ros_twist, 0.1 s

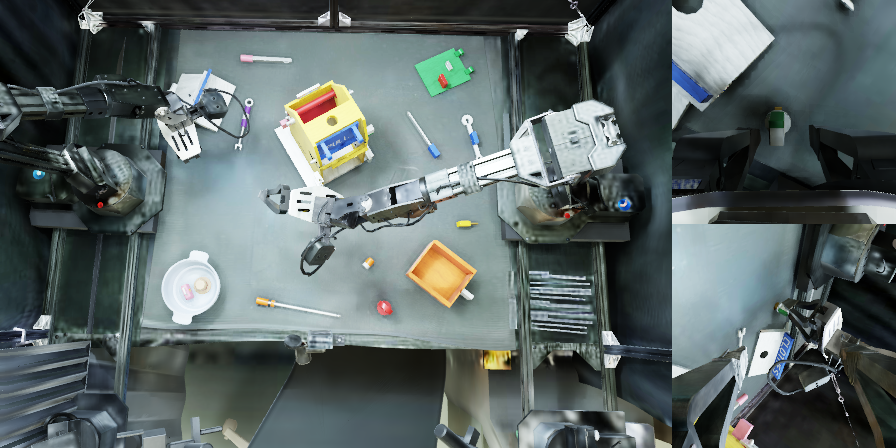R -40 103 162, 20 80 -56, -14 59 80, 62. L 109 328 35, 2 2 -100, -88 -47 -2, 39. Camera -267 -11 1064, 19 0 -98, 2 -100 1

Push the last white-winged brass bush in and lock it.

right_twist: {linear: {x: 0.000, y: 0.000, z: 0.000}, angular: {x: 0.00, y: 0.00, z: 0.00}}
right_gripper: {position: 0.063}
left_twist: {linear: {x: -0.004, y: 0.000, z: -0.026}, angular: {x: 0.00, y: 0.00, z: 0.00}}
left_gripper: {position: 0.039}
